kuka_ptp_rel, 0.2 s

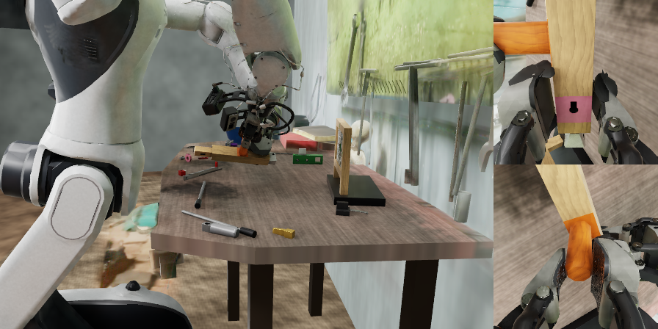R joints 33 -62 -56 -105 -81 -17 -27, 324 -49 138, -20 56 -80, 35 80 48, 21. L joints -3 -68 42 -74 97 12 45, 354 -12 93, -29 -80 -53, -14 58 -80, 28. Camera 214 -1083 336, 10 97 -24, 99 -11 0

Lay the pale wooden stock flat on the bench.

R: GRIP(34.3)
L: GRIP(0.0)
